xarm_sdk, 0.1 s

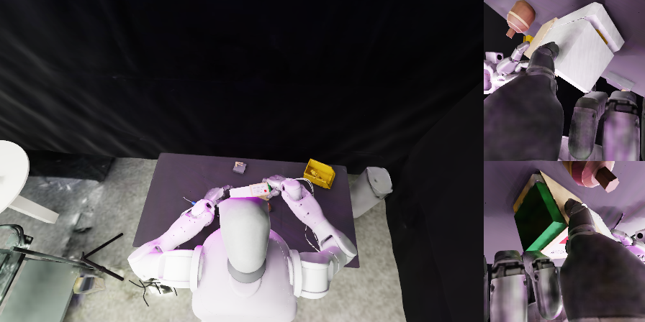R 455 -108 72, -6 25 -97, -98 -21 0, 69, tips -53 -58 200, -53 -144 201, -25 -78 97, -4 -80 91, 14 -84 82. L 413 88 67, 16 -69 -71, 98 22 0, 63, tips -50 68 196, -52 147 196, -22 83 95, -3 85 90, 15 90 78. Camera -93 -1 1357, 50 3 -87, 4 -100 -1
right.set_servo_cartesian([454.9, -108.4, 72.3, 179.7, 14.8, -78.2])
right.set_gripper_position(608)
right.move_thumb(-52.9, -57.6, 200.2)
right.move_index(-52.9, -143.8, 200.5)
right.move_middle(-25.4, -78.4, 96.9)
right.move_ring(-4.4, -80.0, 90.5)
right.move_little(14.1, -84.4, 81.8)
left.set_servo_cartesian([413.4, 87.7, 66.9, 179.6, 44.8, 102.2])
left.set_gripper_position(554)
left.move_thumb(-49.7, 67.8, 195.6)
left.move_index(-51.8, 146.5, 195.5)
left.move_middle(-22.2, 83.3, 95.4)
left.move_ring(-3.1, 84.9, 89.6)
left.move_little(15.3, 90.0, 78.1)

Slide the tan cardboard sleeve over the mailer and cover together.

right.set_servo_cartesian([452.1, -97.5, 73.1, 179.7, 15.2, -77.9])
right.set_gripper_position(485)
right.move_thumb(-53.0, -57.5, 200.2)
right.move_index(-53.1, -144.2, 200.5)
right.move_ring(-4.4, -79.9, 90.6)
right.move_little(14.0, -84.6, 81.7)
left.set_servo_cartesian([412.3, 87.6, 66.9, 179.8, 44.8, 102.0])
left.set_gripper_position(427)
left.move_index(-51.7, 146.4, 195.6)
